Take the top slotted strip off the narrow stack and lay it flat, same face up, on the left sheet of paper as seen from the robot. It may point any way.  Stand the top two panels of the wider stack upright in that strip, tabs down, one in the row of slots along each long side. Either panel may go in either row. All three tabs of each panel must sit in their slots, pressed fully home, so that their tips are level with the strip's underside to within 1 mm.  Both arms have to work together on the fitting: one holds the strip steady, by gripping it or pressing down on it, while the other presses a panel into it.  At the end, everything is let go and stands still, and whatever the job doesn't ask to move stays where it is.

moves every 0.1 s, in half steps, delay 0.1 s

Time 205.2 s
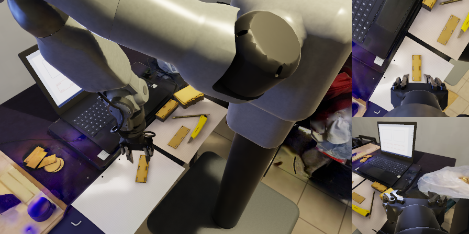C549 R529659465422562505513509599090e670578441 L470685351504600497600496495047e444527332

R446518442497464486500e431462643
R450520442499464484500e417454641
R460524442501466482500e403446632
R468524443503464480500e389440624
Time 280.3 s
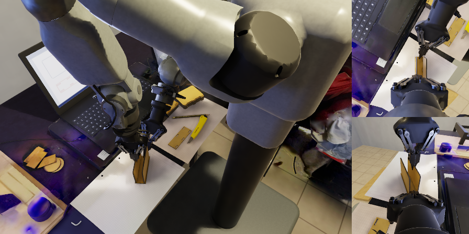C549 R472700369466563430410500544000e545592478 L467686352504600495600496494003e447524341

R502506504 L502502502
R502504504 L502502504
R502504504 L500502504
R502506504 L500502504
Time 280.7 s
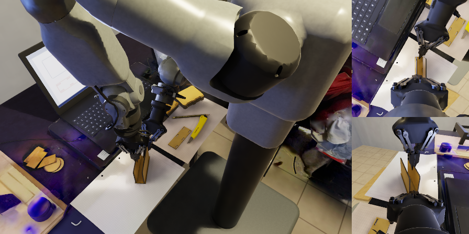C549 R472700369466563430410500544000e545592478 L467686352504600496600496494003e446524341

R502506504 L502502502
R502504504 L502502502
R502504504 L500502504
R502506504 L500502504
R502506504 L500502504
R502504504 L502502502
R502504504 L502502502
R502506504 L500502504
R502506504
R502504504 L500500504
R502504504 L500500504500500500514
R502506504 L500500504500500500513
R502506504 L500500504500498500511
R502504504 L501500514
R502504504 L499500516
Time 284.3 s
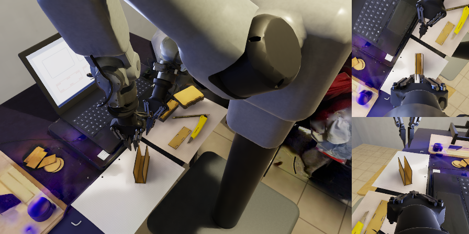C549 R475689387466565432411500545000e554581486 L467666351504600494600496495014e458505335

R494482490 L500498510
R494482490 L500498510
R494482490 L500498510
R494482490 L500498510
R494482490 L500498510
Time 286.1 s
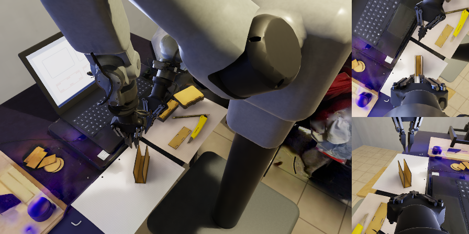C549 R474687385466563431410500544000e554580487 L467666352504600495600496495014e459504336

hold
hold
hold
hold
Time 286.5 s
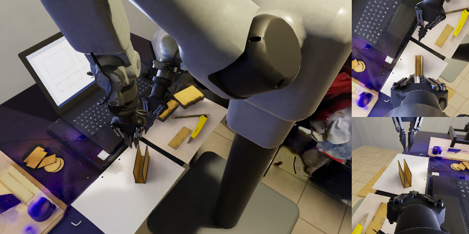C549 R474687385466563431410500544000e554580487 L467666352504600495600496495014e459504336

hold
hold
hold
hold
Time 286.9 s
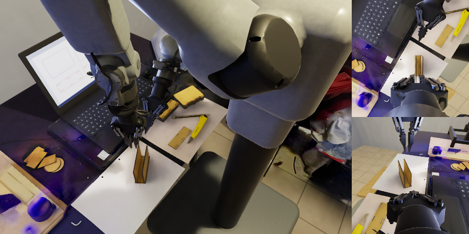C549 R474687385466563431410500544000e554580487 L467666352504600495600496495014e459504336

done
